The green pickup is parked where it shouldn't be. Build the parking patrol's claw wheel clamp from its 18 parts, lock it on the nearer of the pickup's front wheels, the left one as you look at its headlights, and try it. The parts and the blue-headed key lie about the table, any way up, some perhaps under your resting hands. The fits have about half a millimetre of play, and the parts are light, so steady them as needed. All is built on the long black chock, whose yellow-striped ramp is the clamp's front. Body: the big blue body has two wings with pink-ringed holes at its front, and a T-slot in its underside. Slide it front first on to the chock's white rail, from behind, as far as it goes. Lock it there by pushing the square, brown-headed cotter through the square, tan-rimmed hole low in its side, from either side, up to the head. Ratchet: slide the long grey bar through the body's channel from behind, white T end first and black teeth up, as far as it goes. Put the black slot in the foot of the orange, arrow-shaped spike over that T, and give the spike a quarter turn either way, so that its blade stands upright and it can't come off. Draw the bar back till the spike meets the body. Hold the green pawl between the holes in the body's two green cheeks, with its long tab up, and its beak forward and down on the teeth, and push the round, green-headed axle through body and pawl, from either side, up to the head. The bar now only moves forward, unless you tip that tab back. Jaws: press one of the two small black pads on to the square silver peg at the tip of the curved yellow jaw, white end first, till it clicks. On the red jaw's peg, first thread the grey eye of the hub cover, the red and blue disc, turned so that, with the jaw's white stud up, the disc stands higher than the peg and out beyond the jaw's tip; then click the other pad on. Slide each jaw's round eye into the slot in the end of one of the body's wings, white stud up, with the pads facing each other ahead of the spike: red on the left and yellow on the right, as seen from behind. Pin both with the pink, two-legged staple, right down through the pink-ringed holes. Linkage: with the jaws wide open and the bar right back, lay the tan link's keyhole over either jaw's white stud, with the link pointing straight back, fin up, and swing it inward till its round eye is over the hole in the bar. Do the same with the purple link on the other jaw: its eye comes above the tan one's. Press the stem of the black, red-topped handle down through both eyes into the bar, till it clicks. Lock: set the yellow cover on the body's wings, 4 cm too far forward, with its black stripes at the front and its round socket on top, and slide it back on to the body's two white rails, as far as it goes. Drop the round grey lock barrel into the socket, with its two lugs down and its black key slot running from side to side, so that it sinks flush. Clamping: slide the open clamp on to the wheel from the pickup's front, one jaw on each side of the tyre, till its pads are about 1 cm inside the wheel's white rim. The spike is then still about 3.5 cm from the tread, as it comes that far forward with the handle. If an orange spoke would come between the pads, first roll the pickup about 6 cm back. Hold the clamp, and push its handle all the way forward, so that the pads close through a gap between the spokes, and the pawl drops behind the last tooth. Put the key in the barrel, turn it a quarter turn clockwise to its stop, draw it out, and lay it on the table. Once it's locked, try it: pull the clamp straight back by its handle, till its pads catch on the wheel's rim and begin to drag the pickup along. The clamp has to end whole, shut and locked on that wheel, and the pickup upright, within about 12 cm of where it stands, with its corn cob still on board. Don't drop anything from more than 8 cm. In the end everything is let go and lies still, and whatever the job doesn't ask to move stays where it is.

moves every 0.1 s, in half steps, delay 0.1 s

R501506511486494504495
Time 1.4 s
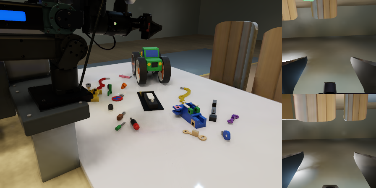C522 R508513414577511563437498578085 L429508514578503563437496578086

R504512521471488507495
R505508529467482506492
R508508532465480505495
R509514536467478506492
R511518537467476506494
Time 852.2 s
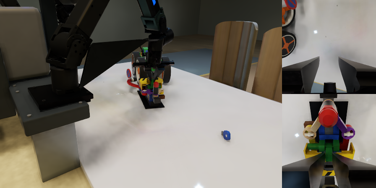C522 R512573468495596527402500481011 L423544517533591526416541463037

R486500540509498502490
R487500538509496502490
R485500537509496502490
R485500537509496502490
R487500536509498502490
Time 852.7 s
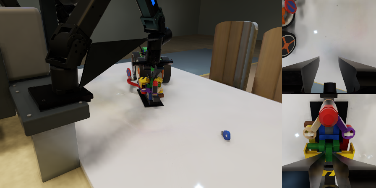C522 R511573472495596527402500482011 L423544517533591526416541463037

R486500530509498502490
R488500524510496503490
R488500524510496503490
R488500524510496503490
R488500524510496503490
R488500524510496503490
R488500524510496503490
R488500524510496503490
R488500524510496503490
R488500524510496503490
R488500524510496503490
R488500524510496503490
R488500524510496503490
R485500529510496503490
R482500535510496503490
R481500539510496503490
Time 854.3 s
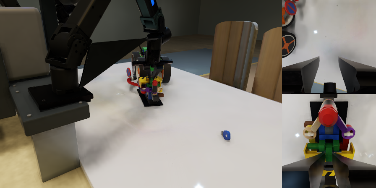C522 R511573473495596527402500482011 L423544517533591526416541463037

R480500541510494503490
R479500539509494502490
R477500538509494505490
R478500534509496505490
R481500526509496505490
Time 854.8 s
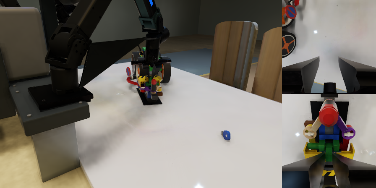C522 R510573477496596527402501481011 L423544517533591526416541463037

R481500523509496505490
R481500523509496505490
R481500523509496505490
R481500523509496505490
R481500523509494505490
R481500523509494505490
R481500523509494505490
R481500523509494505490
R481500523509494505490
R481500523509494505490
R481500523509494505490
R481500523509494505490
R485500519509494505490
R489500514509494505490
R489500514509496505490
R492500509509496505490
R496500505507496503490
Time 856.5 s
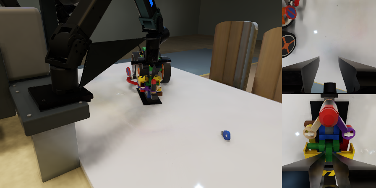C522 R510574477496596528402501481011 L423544517533591526416541463037

R495500506507496503490
R495500506
R495500506
R495500506
R495500506
R495500506
R495500506
R495500506
R495500506
R495500506
R495500506
R495500506
R495500506
R495500506
R495500506502498501514
R495500506503498503512
